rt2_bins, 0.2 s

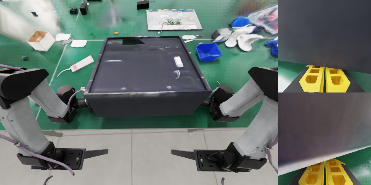R 300 -218 26, 35 93 -13, 94 -35 -1, 0. L 271 175 26, 22 -96 -14, -97 -23 5, 0. Camera 53 -1 563, 44 1 -90, 1 -100 -1

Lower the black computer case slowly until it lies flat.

0 127 127 128 126 130 124 255 127 129 127 131 128 130 255
